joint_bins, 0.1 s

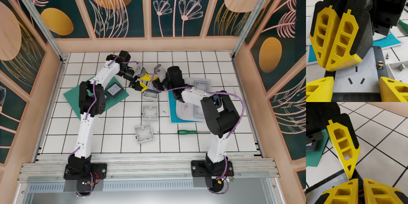R joints 27 110 64 15 -19 -8, 452 -35 115, 60 65 -47, 71 -70 -5, 6. L joints -18 146 131 -70 65 82, 431 3 111, -25 -87 -42, -97 26 4, 50. Camera -142 -20 933, 49 -1 -87, -2 -100 0

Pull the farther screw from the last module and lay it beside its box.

128 128 128 128 128 128 4 128 127 127 129 128 128 122
